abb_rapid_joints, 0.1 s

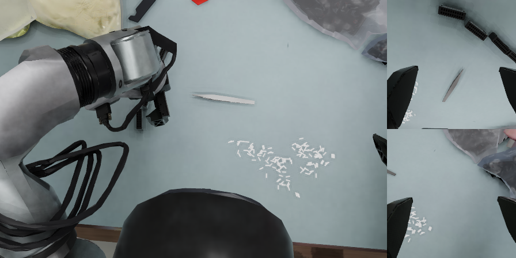R joints -9 -46 -47 -40 7 79 77, 243 -268 167, 72 34 -60, 42 -91 -1, 82. L joints -139 45 -130 -3 85 -53 29, 267 106 107, 0 -4 -100, 93 36 -1, 80. Camera 112 23 687, 18 2 -98, 12 -99 0
T_ROB_R: MoveAbsJ [-9.3,-46.2,-47.0,-39.9,6.9,79.0,76.5], vmax, fine, tool0;
T_ROB_R: g_MoveTo 81.8;
T_ROB_L: MoveAbsJ [-139.1,45.5,-130.1,-3.3,84.8,-52.9,29.2], vmax, fine, tool0;
T_ROB_L: g_MoveTo 80.4;

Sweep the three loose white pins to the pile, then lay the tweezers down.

T_ROB_L: MoveAbsJ [-139.8,50.4,-128.6,-6.3,85.9,-56.2,29.0], vmax, fine, tool0;
T_ROB_L: g_MoveTo 81.8;
